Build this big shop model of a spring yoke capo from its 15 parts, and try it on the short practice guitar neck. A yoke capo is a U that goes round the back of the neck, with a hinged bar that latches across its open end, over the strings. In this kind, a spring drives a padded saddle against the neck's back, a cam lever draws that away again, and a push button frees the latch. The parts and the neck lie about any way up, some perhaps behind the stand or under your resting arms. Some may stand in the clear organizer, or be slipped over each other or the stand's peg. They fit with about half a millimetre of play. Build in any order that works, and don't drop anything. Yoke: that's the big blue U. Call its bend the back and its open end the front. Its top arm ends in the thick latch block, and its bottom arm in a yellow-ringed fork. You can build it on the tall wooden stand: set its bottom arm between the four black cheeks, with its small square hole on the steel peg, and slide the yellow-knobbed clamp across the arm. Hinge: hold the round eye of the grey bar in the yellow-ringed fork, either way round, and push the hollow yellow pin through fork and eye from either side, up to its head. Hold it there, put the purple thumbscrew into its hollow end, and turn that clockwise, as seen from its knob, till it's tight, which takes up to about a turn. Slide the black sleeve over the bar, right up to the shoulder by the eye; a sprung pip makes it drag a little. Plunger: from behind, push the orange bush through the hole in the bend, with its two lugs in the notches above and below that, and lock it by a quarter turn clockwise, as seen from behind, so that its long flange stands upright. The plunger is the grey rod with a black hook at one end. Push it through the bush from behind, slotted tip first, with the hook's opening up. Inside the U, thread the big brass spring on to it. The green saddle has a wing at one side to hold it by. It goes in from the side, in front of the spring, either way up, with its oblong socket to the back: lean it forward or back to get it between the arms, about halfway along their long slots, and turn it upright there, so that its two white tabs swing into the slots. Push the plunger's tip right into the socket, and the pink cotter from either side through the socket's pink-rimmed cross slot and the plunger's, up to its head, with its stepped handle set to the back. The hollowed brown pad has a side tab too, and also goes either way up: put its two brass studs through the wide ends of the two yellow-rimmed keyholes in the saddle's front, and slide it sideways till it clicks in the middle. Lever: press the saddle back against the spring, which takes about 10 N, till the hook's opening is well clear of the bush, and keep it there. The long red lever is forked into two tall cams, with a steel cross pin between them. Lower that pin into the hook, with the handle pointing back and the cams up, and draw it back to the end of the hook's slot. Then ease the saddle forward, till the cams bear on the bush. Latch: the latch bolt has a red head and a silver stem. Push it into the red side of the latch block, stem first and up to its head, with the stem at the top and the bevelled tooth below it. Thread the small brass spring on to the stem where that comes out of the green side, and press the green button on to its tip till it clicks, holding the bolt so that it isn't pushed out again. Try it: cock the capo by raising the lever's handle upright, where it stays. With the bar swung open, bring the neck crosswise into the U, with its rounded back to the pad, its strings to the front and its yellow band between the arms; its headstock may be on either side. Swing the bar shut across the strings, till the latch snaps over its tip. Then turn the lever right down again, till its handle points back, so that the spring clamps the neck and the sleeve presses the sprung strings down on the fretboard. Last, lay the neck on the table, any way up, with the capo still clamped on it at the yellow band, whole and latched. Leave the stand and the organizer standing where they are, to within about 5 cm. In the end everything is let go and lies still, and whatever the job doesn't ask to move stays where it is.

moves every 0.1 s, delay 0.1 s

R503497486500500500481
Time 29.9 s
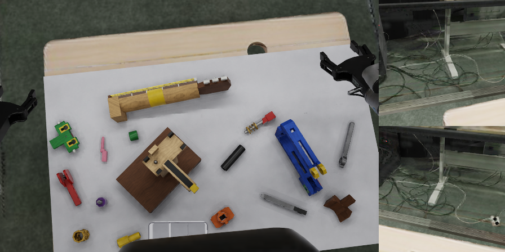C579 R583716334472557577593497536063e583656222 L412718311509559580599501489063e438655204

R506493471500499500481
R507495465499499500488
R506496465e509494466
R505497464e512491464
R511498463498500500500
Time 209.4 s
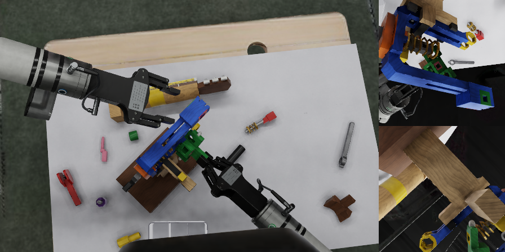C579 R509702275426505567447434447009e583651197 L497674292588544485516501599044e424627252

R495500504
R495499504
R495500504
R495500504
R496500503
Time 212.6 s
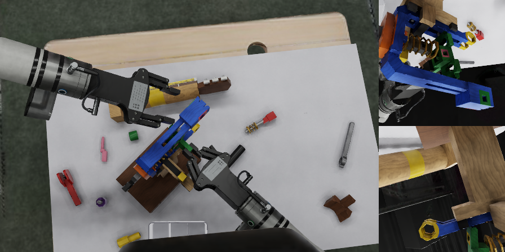C579 R502702279427506568432476430009e578652198 L497674292588544485516501599044e424627252

R501499501511500489493
R500499500512500489493
R501500501507500494493
Re505500501
Re506500501
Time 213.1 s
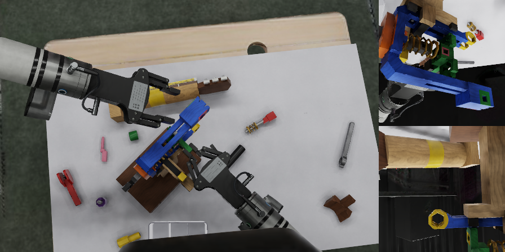C579 R502702279428506569431499428009e576652197 L497674292588544485516501599044e424627252

hold
hold
hold
hold
L497502496498495506483
L495504492496491512483
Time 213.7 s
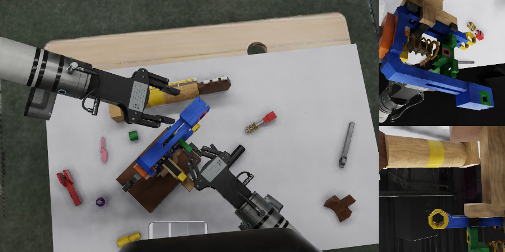C579 R502702279428506569431499428009e577652197 L498673292588546486515502599041e423627251

L491508491496490514489
L491508491497490514500
L491506491497490514500
L490507491497490514500
L491506492497490514500
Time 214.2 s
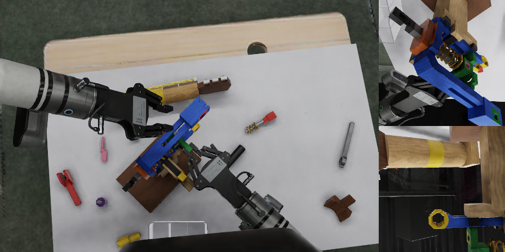C579 R502702279428506569431499428009e577652197 L495676286576565496494512599027e413628241

L491506491496490514500
L492506491497491514500
L492505492497491515500
L492504492497491515500
L492504492497492514500
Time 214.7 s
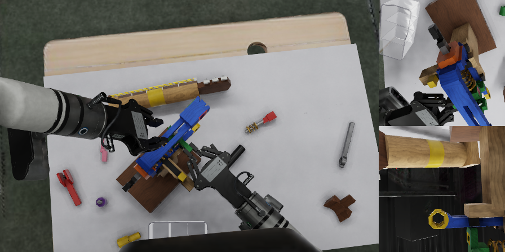C579 R502702279428506569431499428009e577652197 L492678281557582503471517594027e409622242

L492505491497491514500
L493504491497491515500
L493504491497492515500
L494503492497492514500
L494504490496492514500
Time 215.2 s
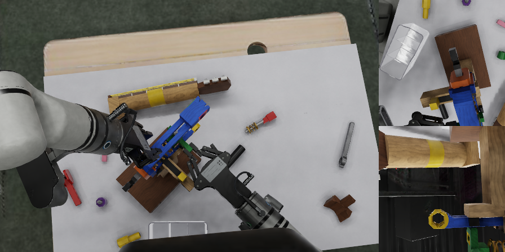C579 R502702279428506569431499428009e577652197 L488681276533594505449514585027e414615252

L495503490496492514500
L495503491497493513500
L496502494497494511500
L497502495497495508500
L499501496499498504500e511502505
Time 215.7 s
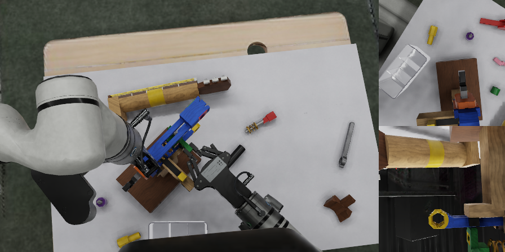C579 R502702279428506569431499428009e577652197 L485682272511599501434506575027e426611262

L498502496499498505500
L497502496498495507500
L497502495498495507500
L497501494498496507500
L498501496499498504500
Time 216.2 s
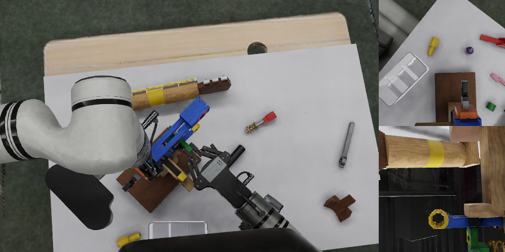C579 R502702279428506569431499428009e577652197 L484683270500600498428501569027e433611265

hold
hold
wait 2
L492511493
L485521485
L483525481
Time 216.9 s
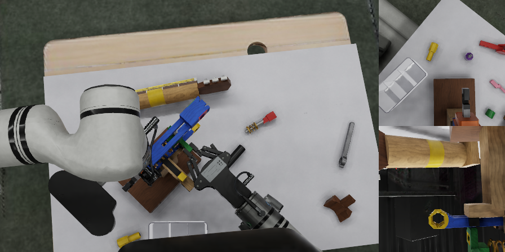C579 R502702279428506569431499428009e577652197 L481686267498600498428500569027e433612264

L485524484500498500500
L487522487
L489518489
L493512493
L496511496
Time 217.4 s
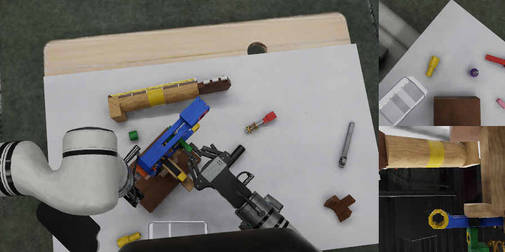C579 R502702279428506569431499428009e577652197 L475697259498600498427500568027e426620258

L497511498
L498510498
L500507499
L501506499
L501506500
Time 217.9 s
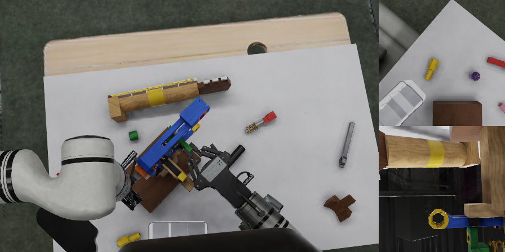C579 R502702279428506569431499428009e577652197 L473702258497600498427500568027e424622256

L500507500
L500507500
L500506500
L501504500
L501502500
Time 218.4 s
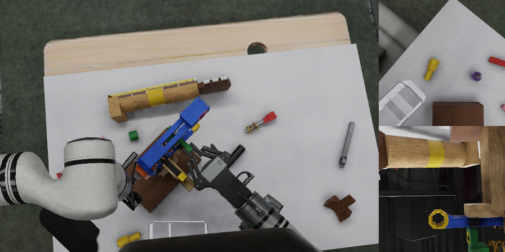C579 R502702279428506569431499428009e577652197 L473705258498600498427500568027e424624255

hold
hold
hold
L500501500500500500474
L500501500500500500474
L500500500500500500487
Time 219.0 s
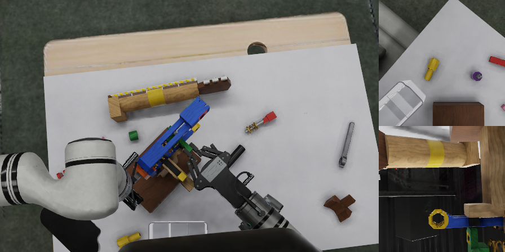C579 R502702279428506569431499428009e577652197 L473705258498600498427500568012e424624254

L500500500500500500492
L500500500500500500492
L500500500500500500492
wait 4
L500500500502501498492
L500501501503502497492
hold
hold
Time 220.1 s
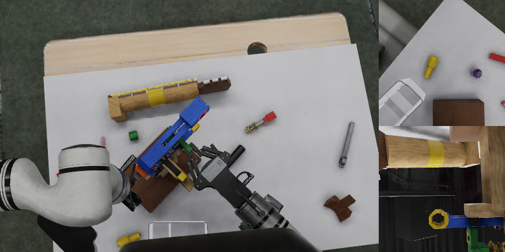C579 R502702279428506569431499428009e577652197 L474706258500600500428500569010e422624253

hold
hold
L502500502
L503500504
L504499503
L505499504
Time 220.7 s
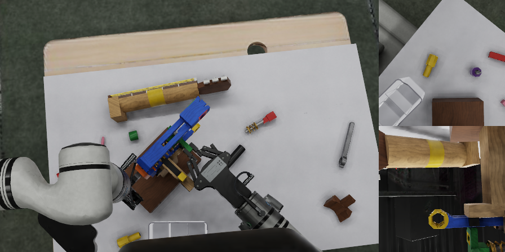C579 R502702279428506569431499428009e577652197 L474706259500600500428500569010e422624253

L505499504
L505499504
L504500504
L505499504
L505499503
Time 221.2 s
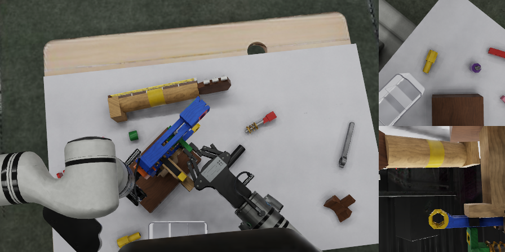C579 R502702279428506569431499428009e577652197 L475706261500600500428500569010e424624255

L504499502
L502500501
L502500501
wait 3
L503499503
L504499504
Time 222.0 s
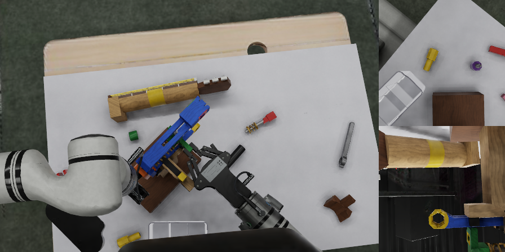C579 R502702279428506569431499428009e577652197 L476706262500600500428500569010e425624255

L504499503
L504500503
L505500504
L505499504
L504499503
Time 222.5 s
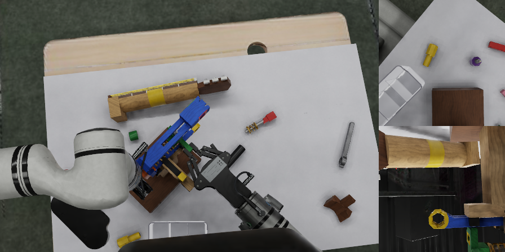C579 R502702279428506569431499428009e577652197 L478706264500600500428500569010e427624256

L504499503
L504499503
L504500503
L505500504
L504499504
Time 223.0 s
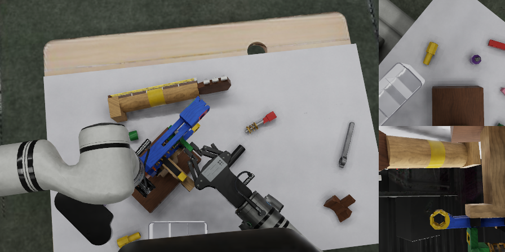C579 R503702279428506569430499428009e577652197 L479706265499600500428500569010e428624257

L504499503
L504499503
L504499503
L504499503
L504499503
L504499503
L504499503
R499499499500500500514 L504499503
R499499499500500500514 L504499503
R500500500500500500511 L504499503
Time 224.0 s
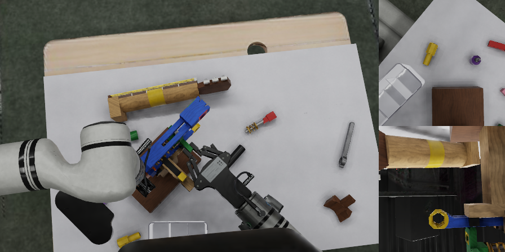C579 R502702279428506569431499428015e577652197 L479706265499600499428500569010e428624257

R503502503 L504499503
R503502503 L504499503
R503502503 L504499503
R504503503 L504499503
R509503497 L504499503
R513502493 L504499503
R514502493 L504499503
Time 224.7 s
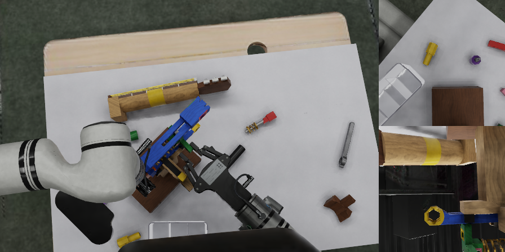C579 R503701277427505568431499427021e578652197 L479706265499600500428500569010e428624257

R510502497 L504499503
R509502498 L504499503
R509502498 L504499503
R509502498 L504499503
R508502498 L504499503
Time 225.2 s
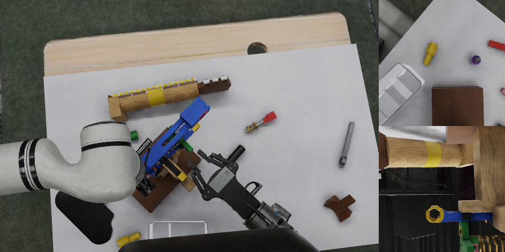C579 R506701274427505568431499427021e580651194 L479706265499600500428500569010e428624257

R508502498 L504499503
R509502498 L504499503
R509503499 L504499503
R506502501 L504499503
R505502502 L504499503
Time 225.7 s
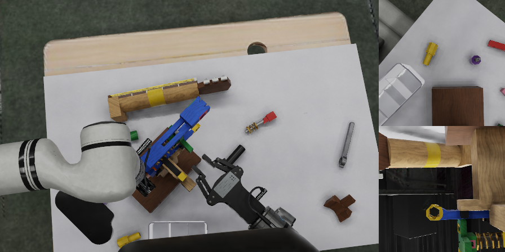C579 R508701272427505568432499427021e581650193 L479706265499600500428500569010e428624257

R504503503 L504499503
R504503503 L504499503
R504502503 L504499503
R504502503 L504499503
R504502503 L504499503
R504503503 L504499503
R504503503 L504499503
R504503503 L504499503
R504502503 L504499503
R504502503 L504499503
R504502503 L504499503
R504502503 L504499503
R504502503 L504499503
R503502502 L504499503
R503503502 L504499503
R503503502 L504499503
R502502502 L504499503
R501500502 L504499503
R502501502 L504499503
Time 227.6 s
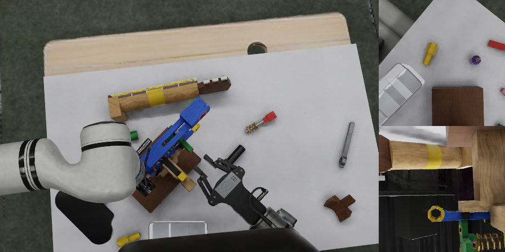C579 R509701272428506569431499428021e581650193 L479706265499600500428500569010e428624257

R502501502 L504499503
R501501502 L504499503
R501501502 L504499503
R502501502 L504499503
R502501502 L502500501500500499514
R502501502 L500500499500500500510
R501501501 L500489500500500500507
R501501501 L500479501
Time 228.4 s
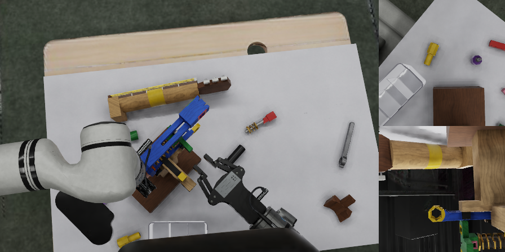C579 R509701272428506569431499428021e581650193 L479705264499600499428500569019e428623257

R502501501 L492478504500498500500
R502501502 L486482506500496500500
R501501501 L474493510500491501500
R501501501 L467503512500488501500
R501501501 L471505509500490501500
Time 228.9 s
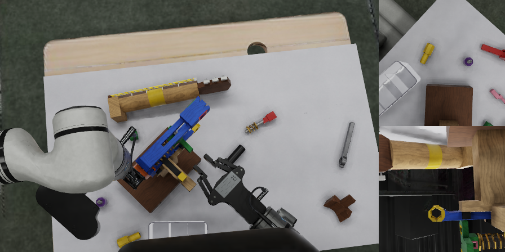C579 R509701272428506569431499428021e581650193 L473698268500600500422500563019e423619257

R502501502 L474509511500489501500
R502501502 L473514514499487500500
R501501501 L475513513499488501500
L478515513499488501500
L479520515500486500500
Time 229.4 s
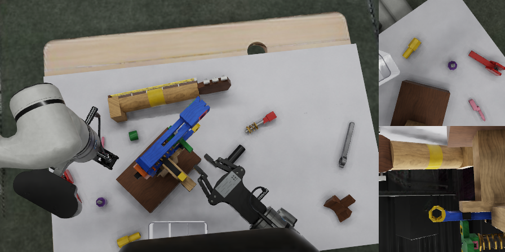C579 R509701272428506569431499428021e581650193 L461703275500600500411500546019e415619251

L482517512500488500500
L486519512499489500500
L488525515499487500500
L490522512500489500500
L494523510499490500500
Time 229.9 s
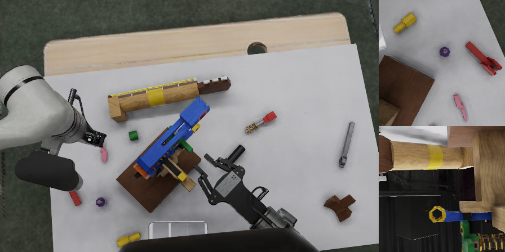C579 R509701272428506569431499428021e581650193 L453714284500600501403500525019e416623249

L496527513499489500500
L498526513500490500500
L500514506499494500500
L501512504499496500500
L502514505499496500500
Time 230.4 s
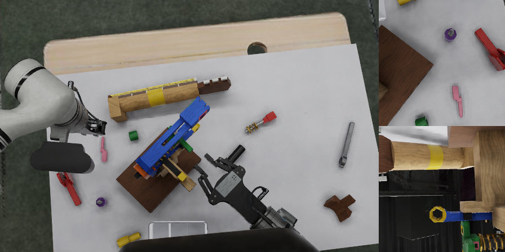C579 R509701272428506569431499428021e581650193 L451724290500600500400500509019e421628249

L503513504500496500500
L503510504500496500500
L501509502499497500500
L501507502499498500500
L502506501
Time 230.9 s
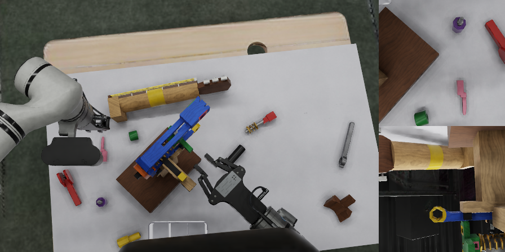C579 R509701272428506569431499428021e581650193 L452730293500600500400500502019e425630251

L502506501500498500500
L501506501
L501505501499498500500
L501504500
L502502499
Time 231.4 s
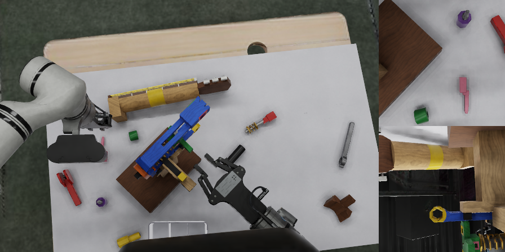C579 R509701272428506569431499428021e581650193 L453733294500600500400500499019e428631252

L500501498
L500500499
hold
hold
L500500497
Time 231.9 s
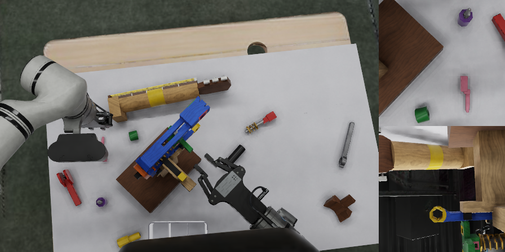C579 R509701272428506569431499428021e581650193 L453733295500600500400500499019e428631252

L500500497
L499500498
L498501498
L499501498
L499500498
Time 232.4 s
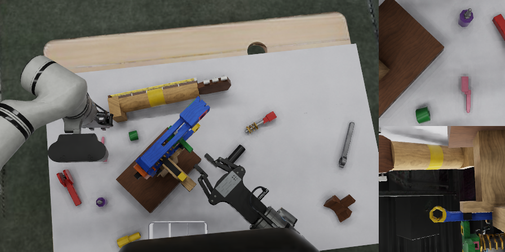C579 R509701272428506569431499428021e581650193 L453733295500600500400500499019e428631252

hold
hold
L499500498
L499500498
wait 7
L500511489
L500522479
L500527473
L502515485
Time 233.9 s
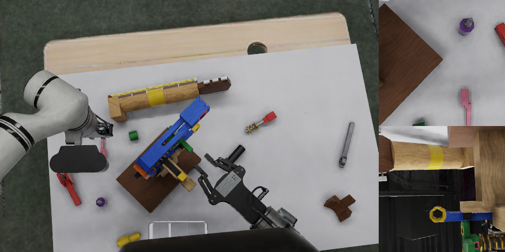C579 R509701272428506569431499428021e581650193 L452738289500600500400500499019e427634248

L502515486
L502518486501501500500
L502519482
L503513490
L502512494
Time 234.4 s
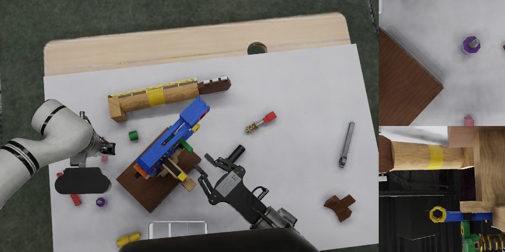C579 R509701272428506569431499428021e581650193 L453747281500600500400500500019e427639243

L501512497
L501511497
L502508498
L502507499
L502506500
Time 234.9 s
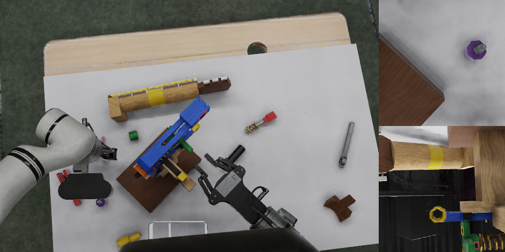C579 R509701272428506569431499428021e581650193 L453752279500600500400500499019e428641242

L502506500
L502506501
L502506501
L503505501
L503502501
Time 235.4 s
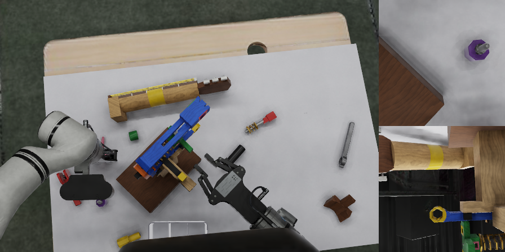C579 R509701272428506569431499428021e581650193 L452755279500600500400500499019e430642241

L503500501
L502500502
L502500502
L502500501
L503500501
L502500501
L502500501
L502500501
L502500501
L502500501
hold
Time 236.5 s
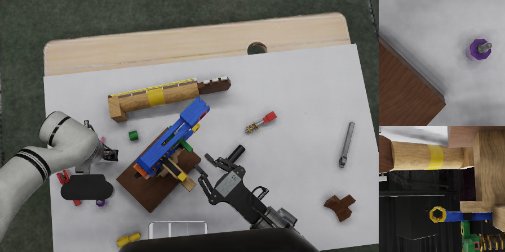C579 R509701272428506569431499428021e581650193 L453755279500600500400500499019e431642242

hold
hold
hold
L500500500500501500482
L500500500500501500482
L500500500500500500491
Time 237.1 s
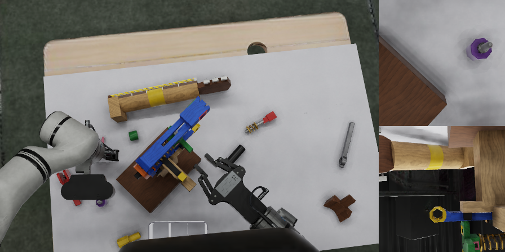C579 R509701272428506569431499428021e581650193 L453755279500600500400500500010e431642242

L500500500500500500491
L500500500500500500491
L500493500
L500485500
L496480499
L495477499
L496486499
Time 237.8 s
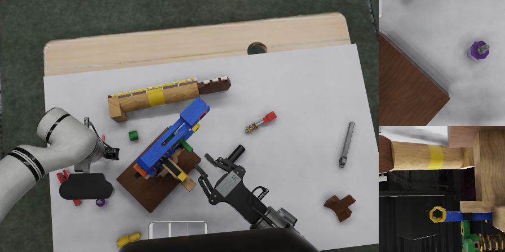C579 R509701272428506569431499428021e581650193 L454749279501600500400501501010e427640242

L496497500
L497501499
L498500499
hold
hold
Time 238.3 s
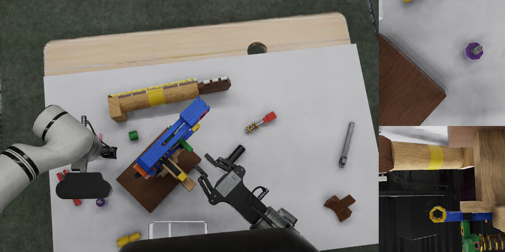C579 R509701272428506569431499428021e581650193 L454747279500600500400500501010e426639242

L498500499
L498500499
hold
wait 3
R500486507495495499500 L503495502500507500491
R501473513491489498500 L506491503500515500491
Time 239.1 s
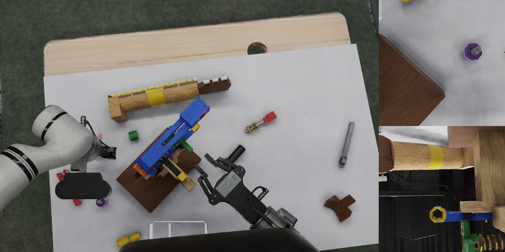C579 R509700273427507568432497427022e583649194 L453746279500600500400500503010e425639242

R504481508495491497500 L505492504500512500491
R504486506494490496500 L504492504500511500491
R501476510491487497500 L506489505501515500491
R502479509496489497500 L505491505501511500491
R504483508495490496500 L505492504500512500491
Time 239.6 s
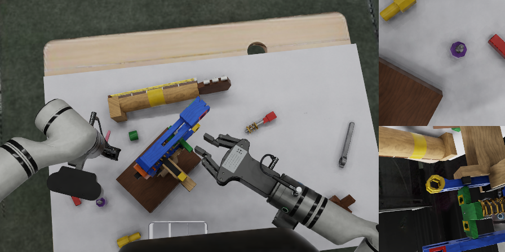C579 R509687279416517552446487417022e605642202 L456742281501600500404500526010e425636245

R502475511491487497500 L506490505500516500491
R502479510495490498500 L505492505500511500491
R503481510495490497500e521476543 L504492504500511500491
R501474511491487498500 L506490504500516500491
R502478511498489497500 L505491505501511500491
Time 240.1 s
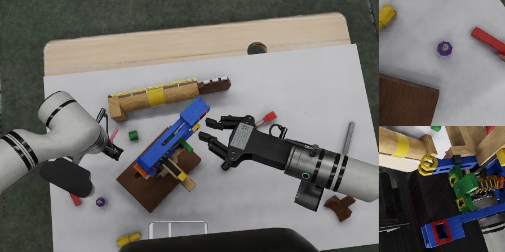C579 R510676284409525532462474411022e620631225 L459738282501600500413501549010e425633248

R502478510496490497500 L505491505501511500491
R502473512491487498500 L506490504500516501491
R502478512496490498500 L505492504500511500491
R501478510495490498500e495482526 L506492504500511500491
R501472510491487498500e489482532 L506489505501515500491
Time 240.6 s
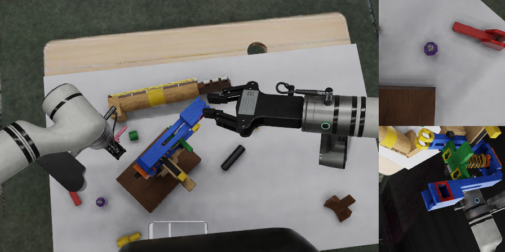C579 R510664290405531511478464409022e623615247 L461733284500600500426501567010e425630251

R501478511497490498500 L506491505501512500491
R500491501499495500500 L504491504500513501491
R500499497 L507489505500517500491
L509487507500518500491
L507487506500519500491
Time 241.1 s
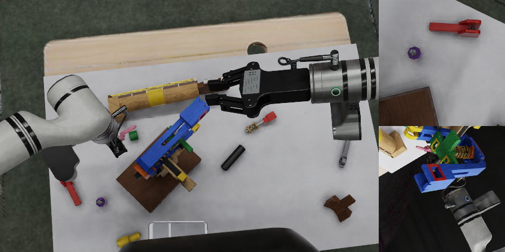C579 R511657293405532499487459410022e620611255 L465728286500600500448500585010e426627254

L508486506501519500491
L507486506501518500491
L509487506500519500491
Re500505497 L508487506500519500491
Re500505497 L508487506500519500491
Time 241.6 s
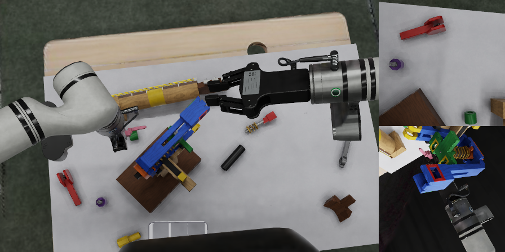C579 R511657293405532499487459410022e620611255 L469721288501600500481500598010e428622258

L507487506501518500491
L508486507501518500491
L508486506500519500491
L509486507500519500491
L508487507501518500491
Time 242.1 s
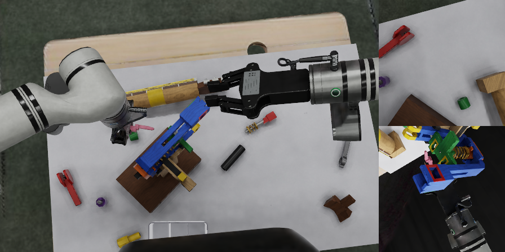C579 R511657293405532499487459410022e620612255 L473715291501600500518500598010e430617262

L509486507501518500491
L509486506500519500491
L509486506500519500491
L508487506501518500491
L508487506501516500491
